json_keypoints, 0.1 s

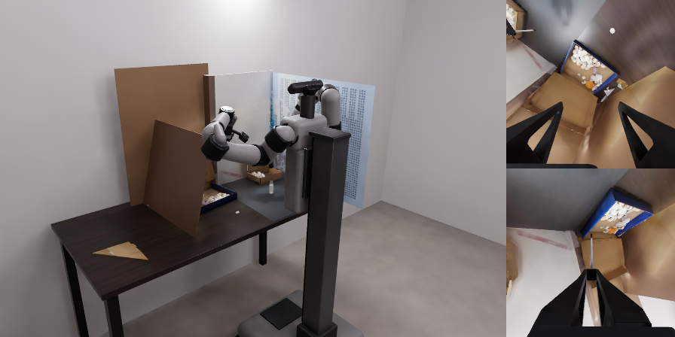R 439 -63 189, 54 62 -57, -58 77 28, 15. L 356 168 312, 29 2 -96, -64 75 -18, 89. Camera -1056 1175 845, 72 -61 -34, -65 -76 0
{"right": {"points": [373.5, -137.1, 257.4, 448.8, -76.7, 184.0, 428.5, -49.8, 193.7]}, "left": {"points": [321.5, 165.0, 426.5, 321.3, 208.2, 302.0, 391.0, 126.8, 321.3]}}

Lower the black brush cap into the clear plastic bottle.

{"right": {"points": [367.8, -141.3, 265.1, 436.4, -71.6, 194.1, 415.9, -52.0, 199.4]}}
